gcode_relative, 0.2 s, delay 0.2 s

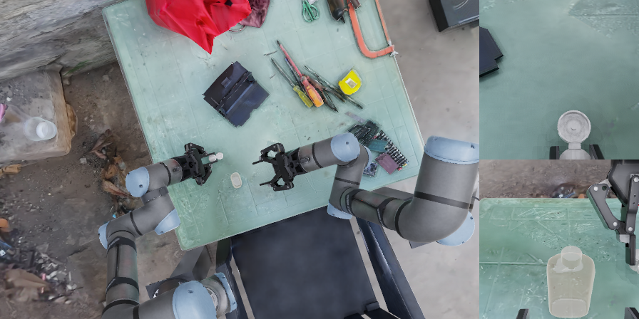R 315 38 111, 0 82 -58, 100 -1 0, 64. L 406 165 39, 0 -65 -76, -100 0 0, 23. Camera 382 38 1694, -1 3 -100, -32 -95 -2

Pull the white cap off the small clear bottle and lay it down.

T1 G91 G1 X-0.1 Y-1.7 Z2.1 A0.0 B0.0 C0.0 S63.9
T2 G91 G1 X0.2 Y-0.4 Z-1.7 A0.0 B0.0 C0.0 S0.0
